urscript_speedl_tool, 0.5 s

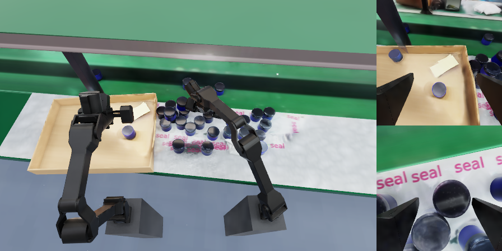R 78 885 581, 16 92 35, 94 -4 -34, 71. L -304 669 450, -4 65 76, 100 1 5, 86. Camera 959, -1 87 49, 100 2 0

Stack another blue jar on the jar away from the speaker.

speedl(in_tool([0.007, 0.008, 0.004, -0.03, 0.00, 0.05]), a=5) # right
rq_move(41) # right
speedl(in_tool([0.000, 0.000, 0.000, 0.00, 0.00, 0.00]), a=5) # left
rq_move(0) # left
